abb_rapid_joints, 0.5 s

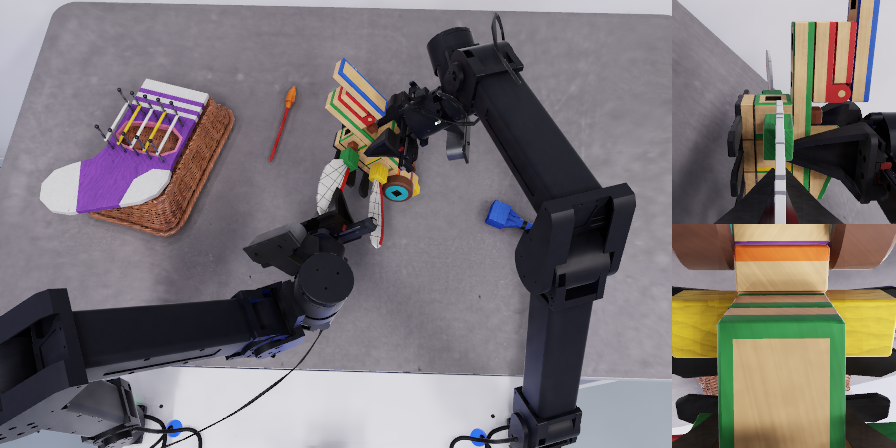R joints 15 124 114 -66 -43 124, 420 -59 142, -4 70 -71, -97 15 20, 31. L joints -66 94 46 34 -54 -57, 306 -8 183, 97 -16 -16, 0 -71 71, 3. Camera -12 -14 824, 39 1 -92, 3 -100 0
T_ROB_R: MoveAbsJ [15.4,123.9,113.9,-65.8,-43.0,123.9], vmax, fine, tool0;
T_ROB_R: g_MoveTo 30.9;
T_ROB_L: MoveAbsJ [-66.2,94.1,46.2,33.6,-54.4,-57.0], vmax, fine, tool0;
T_ROB_L: g_MoveTo 2.8;

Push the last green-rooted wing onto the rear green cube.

T_ROB_R: g_MoveTo 15.9;
T_ROB_L: MoveAbsJ [-65.0,94.7,48.1,29.7,-52.9,-60.7], vmax, fine, tool0;
T_ROB_L: g_MoveTo 0.0;
